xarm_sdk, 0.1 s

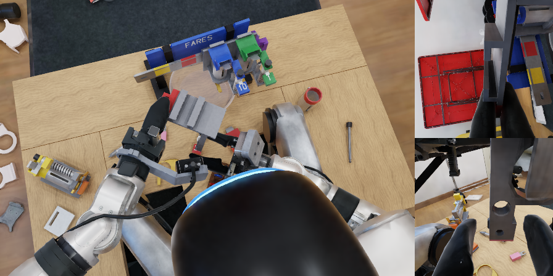R 233 0 357, 67 74 -2, 73 -66 -20, 42. L 304 35 439, 72 -67 -18, -8 18 -98, 4. Camera 118 34 942, 21 -9 -97, -38 -92 0
right.set_servo_cartesian([233.3, 0.2, 356.7, -97.0, -78.4, -35.1])
right.set_gripper_position(418)
left.set_servo_cartesian([304.0, 34.7, 438.7, -100.6, 4.5, -134.0])
left.set_gripper_position(41)

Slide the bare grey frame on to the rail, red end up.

right.set_servo_cartesian([233.4, -0.1, 356.6, -97.2, -78.4, -34.9])
right.set_gripper_position(371)
left.set_gripper_position(0)
